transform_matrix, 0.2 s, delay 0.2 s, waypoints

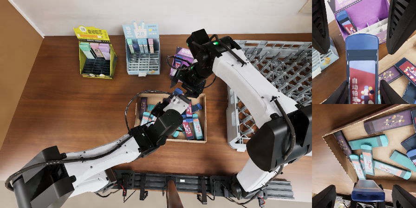R 330 -21 173, -5 46 -89, -40 -82 -40, 60. L 294 6 146, 86 -23 -45, -42 -82 -39, 30. Camera 40 10 750, 37 9 -93, 5 -100 -7
right matrix: 0.914 -0.404 -0.046 0.330 -0.340 -0.822 0.457 -0.021 -0.222 -0.402 -0.888 0.173; gripper: 0.060
left matrix: 0.281 -0.418 0.864 0.294 -0.521 -0.823 -0.228 0.006 0.806 -0.386 -0.448 0.146; gripper: 0.030

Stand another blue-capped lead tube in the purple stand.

right matrix: 0.909 -0.415 -0.052 0.328 -0.350 -0.824 0.445 -0.023 -0.228 -0.386 -0.894 0.169; gripper: 0.061
left matrix: 0.294 -0.417 0.860 0.294 -0.513 -0.828 -0.227 0.006 0.807 -0.374 -0.458 0.146; gripper: 0.019
